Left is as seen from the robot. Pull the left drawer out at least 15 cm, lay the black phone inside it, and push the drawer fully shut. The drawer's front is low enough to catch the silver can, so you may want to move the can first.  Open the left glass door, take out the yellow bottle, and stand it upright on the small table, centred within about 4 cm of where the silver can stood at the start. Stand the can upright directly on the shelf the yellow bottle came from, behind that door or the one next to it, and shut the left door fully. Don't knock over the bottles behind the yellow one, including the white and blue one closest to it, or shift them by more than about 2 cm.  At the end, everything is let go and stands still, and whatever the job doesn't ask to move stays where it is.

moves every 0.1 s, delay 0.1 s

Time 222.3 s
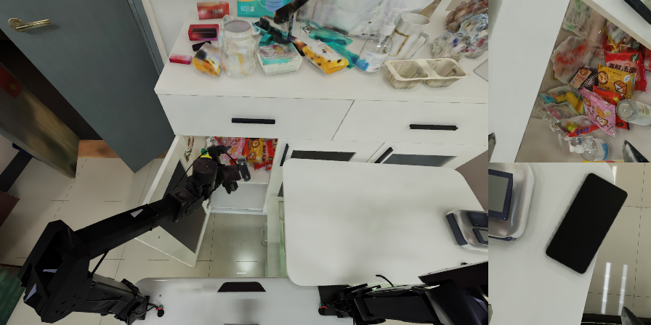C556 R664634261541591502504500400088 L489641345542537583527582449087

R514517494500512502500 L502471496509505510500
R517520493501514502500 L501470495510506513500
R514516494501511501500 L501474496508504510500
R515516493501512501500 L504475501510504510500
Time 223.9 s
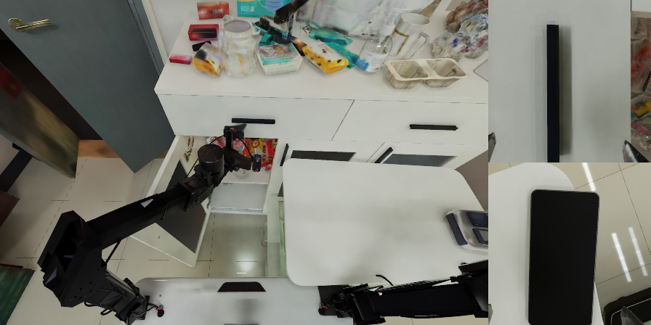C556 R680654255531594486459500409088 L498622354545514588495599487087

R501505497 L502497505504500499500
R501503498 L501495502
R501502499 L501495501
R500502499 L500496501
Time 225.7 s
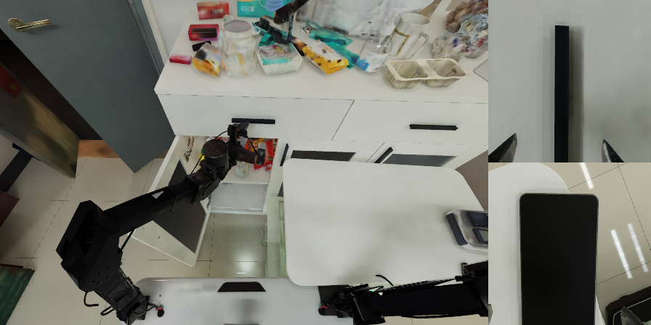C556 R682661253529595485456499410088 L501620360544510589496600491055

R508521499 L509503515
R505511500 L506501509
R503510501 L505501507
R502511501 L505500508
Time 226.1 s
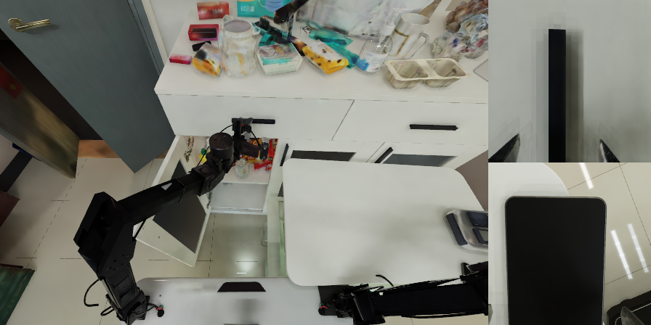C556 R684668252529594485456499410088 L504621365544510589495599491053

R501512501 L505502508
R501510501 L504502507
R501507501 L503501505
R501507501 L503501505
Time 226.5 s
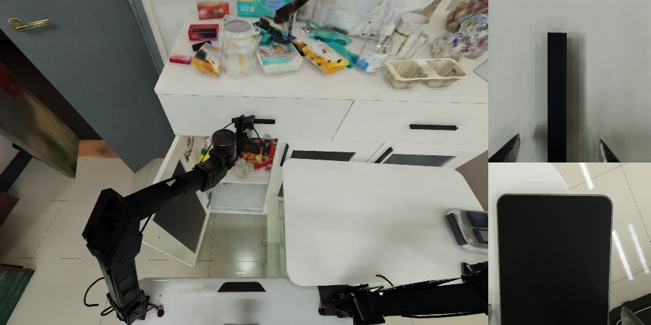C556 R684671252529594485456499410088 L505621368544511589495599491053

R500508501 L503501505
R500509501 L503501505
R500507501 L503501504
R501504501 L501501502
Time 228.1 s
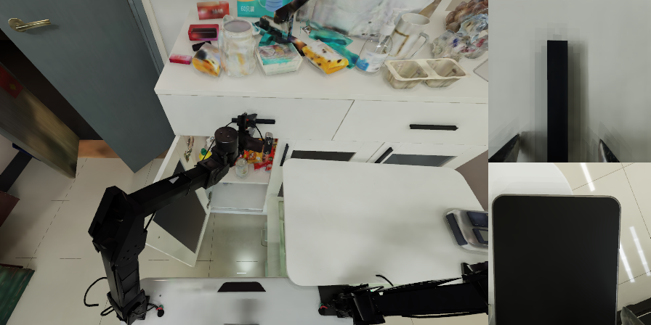C556 R685674252531594485457500410088 L507621370546511588495599491053

R498502501500500501460 L499501502500499500460
R498503501500500501460 L499501501500499500460
R497503499499500501460 L497503501500499500461
R497502499500500501460 L498504500499499500480
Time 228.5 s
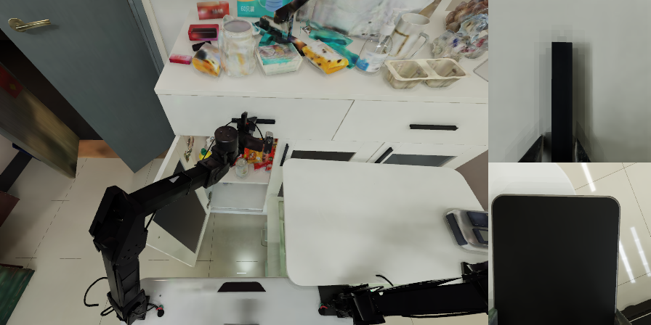C556 R685674253531594485457500410074 L507621370546510588495599491017

R497502499500500501460 L498500500500499500487
R497503500 L498500500500499500487
R497503500 L498500500500499500487
R497488499 L498500500
R497474499 L498500500
R496462500
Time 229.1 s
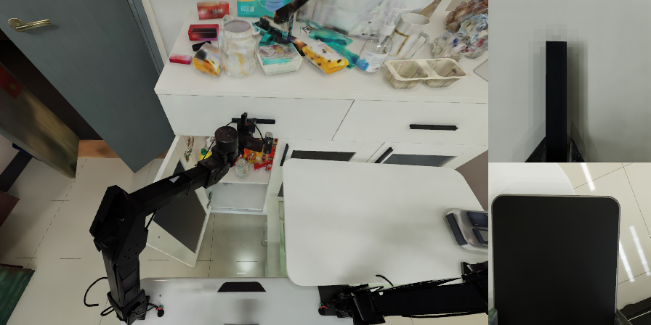C556 R684673252529594485457499410074 L507621370546511588495599491013

R500453501
R501458502500499498490
R495462506500495497490 L497501490
R490461509500492497490 L497501480
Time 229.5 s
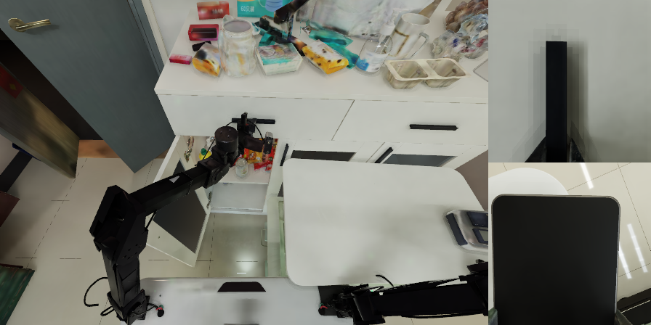C556 R684660253529595485458499409074 L507621370546510588496600491013

R490460511500491495490 L497502476
R489465515501488494490 L496502471
R486471517501486494490 L496502465
R486475517501486495490 L496502464
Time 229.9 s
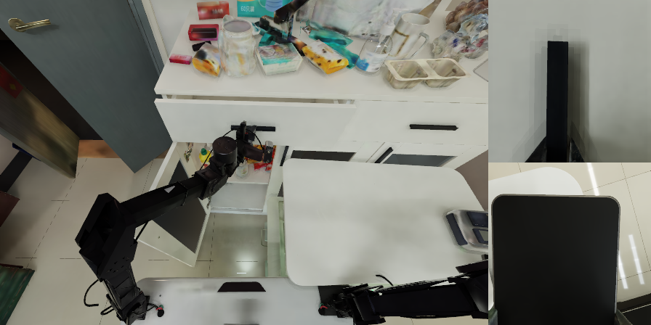C556 R679648257534593490469501405074 L507621360547509588496600491013

R487476517500486494490 L496502465
R486475518500486494490 L495502464
R487476517501487493490 L495501465
R487475518502486493490 L495501465
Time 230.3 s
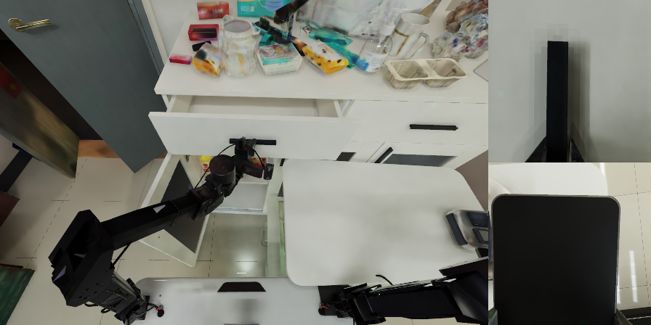C556 R673641263540592496487502401074 L506622346547510588496600491013

R487475518501485493490 L495501464
R488475517501486493490 L495501466
R486476518501486494490 L495501466
R485476518501485494490 L495501464
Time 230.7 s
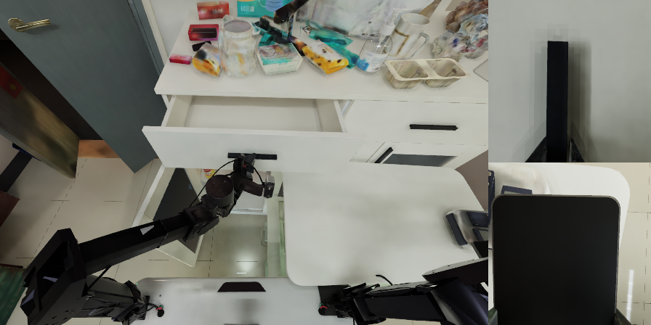C556 R667634268545589504504503400074 L506622332547510588496600491013

R486477517501486494490 L495501466
R484474519502485494490 L495501466
R481472522502483493490 L495501464
R486476518502487494490 L494500474
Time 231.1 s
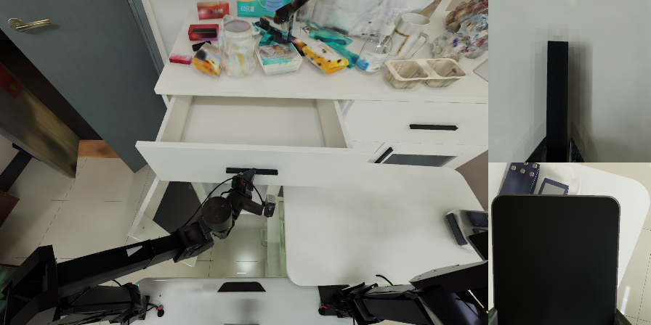C556 R661628273547587512520503402074 L506622321547510588496600491013

R487474519502487493490 L495500479
R484473521502485493490 L496500480
R484474520503486493490 L495500483
R484473521504486493490 L495500486
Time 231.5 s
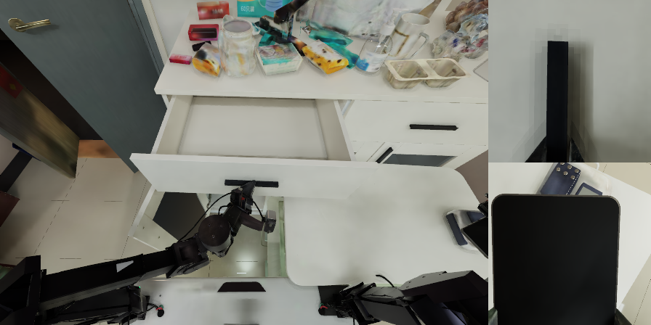C556 R654621281549584523539502408074 L505622310547509588496600491013

R482472523503486494490 L496500489
R482472523504486494490 L496500491
R480473524505486494490 L496500495
R479473525504486494490 L497499498
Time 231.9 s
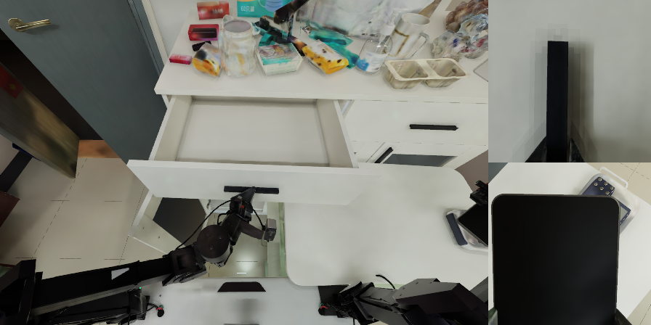C556 R648614287548582532553502415074 L505622306547509588497600491013

R478472526505486494490 L497499499
R478471526506487494490 L497499499
R477471526506487495490 L497500499
R476471527506486495490 L497500499
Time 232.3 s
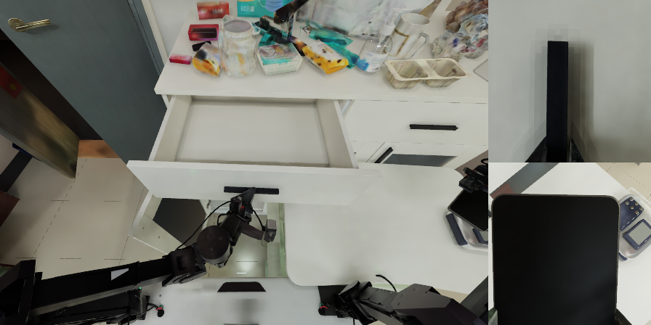C556 R638606297545578543568502426074 L505622306547509588497600491013

R484480518505491496490 L497500500
R485481519505491496490 L497499500
R481477523505490496490 L497499499
R477472528507488495490 L497500499
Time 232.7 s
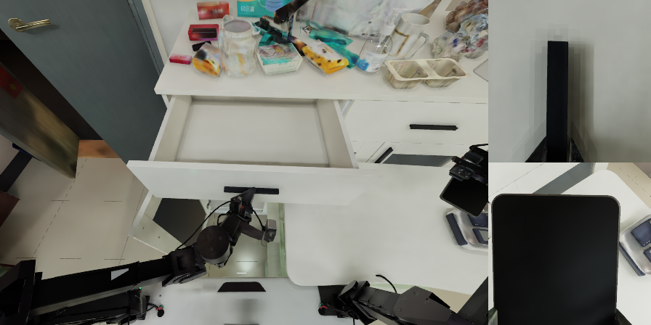C556 R631600304541575551577502436074 L505622306547509588497600491013

R485480518505492496490 L497500499
R486480517505493497490 L497499499
R481477522506491496490 L497499499
R477473527507488496490 L497500499
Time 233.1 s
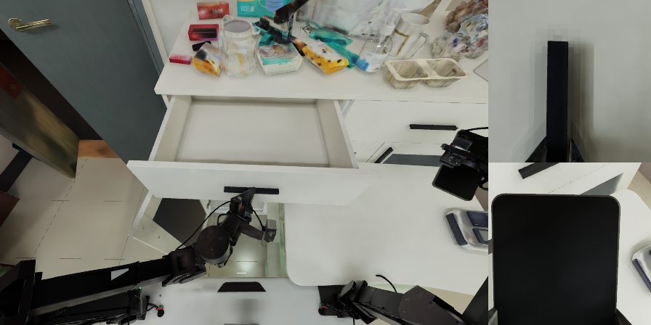C556 R625595310538573557583501444074 L505622306547509588497600491013

R478473526507489496490 L496500500
R480476523506490497490 L496499500
R483480519505492497490 L497499499
R490485511505495498490 L497500499
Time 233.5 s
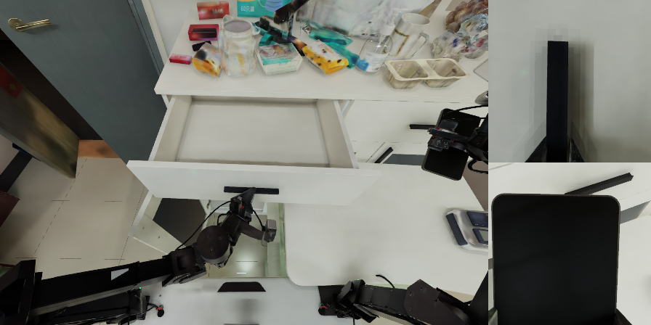C556 R616587320530568567591501458074 L505622306547509588497600491013

R492486509505496498490 L497500499
R491484510505496497490 L497500499
R491484511505495497490 L496499500
R493485509504496498490 L496499500
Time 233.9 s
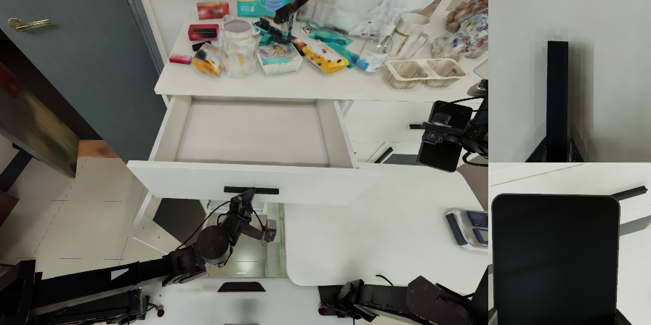C556 R612585324528566569593501462074 L505622306547509588496600491013

R494487508504497498490 L497500500
R494488507504497498490 L497500500
R495487506505497498490 L497499500
R495487507505497498490 L497499500
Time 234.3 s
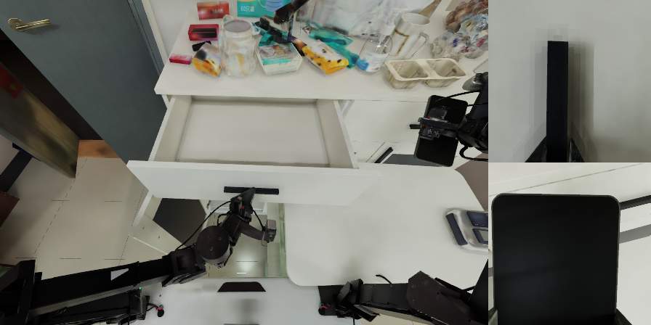C556 R610583326526566571594500466074 L505622305547509588496600491013

R494487507505497498490 L497500500
R496488505504498498490 L496500500
R499488503504499498490 L496499500
R499490502504499499490 L497500500
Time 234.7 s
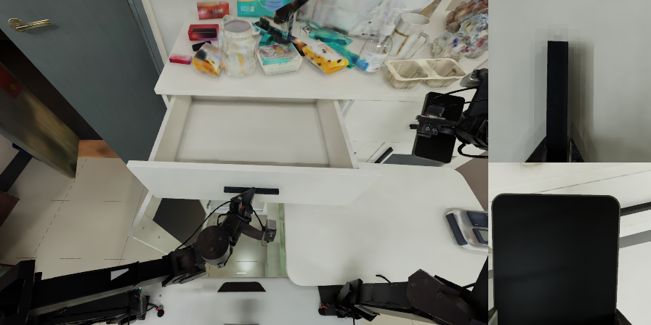C556 R609582327524565572595500468074 L505622305547509588496600491013

R499491502504499499490 L497500500
R499491502504499499490 L497499500
R499491502504499499490 L497500500
R499491502504499499490 L497500500
R498491502504499499490 L497499500
R498491502503499499490 L496499501
R499493501 L496500501
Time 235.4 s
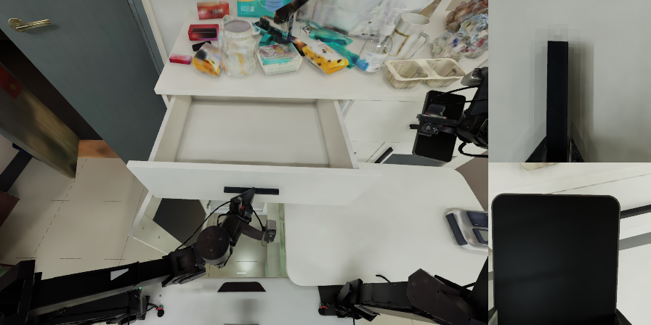C556 R609582327524564573595500468074 L505622305547509588496600491013

R500495501 L497500500
R499498501 L497500500
R499498501 L497499500
R499498501 L497499500
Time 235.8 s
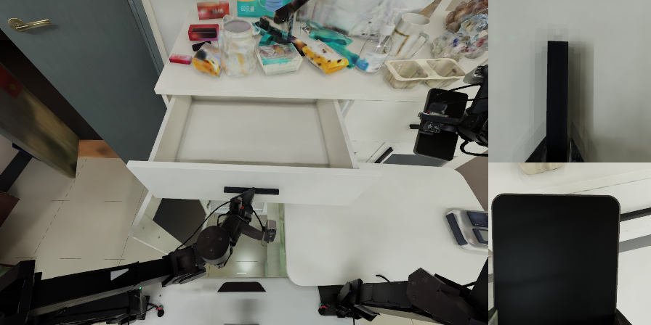C556 R609581328525563573595500468074 L505622305547509588496600491013

R499498500 L497500500
R499498501 L497500500
R499497501 L497499500
R499497500 L497499500
R499497500 L497500500
R499497501 L496500501
R499497500 L496499501
R499497500 L497499500
R486496504502496500490 L497500500500498502521
R473495508502493500490 L497500500500498502521
R464494510502491499490 L499499500500499500516
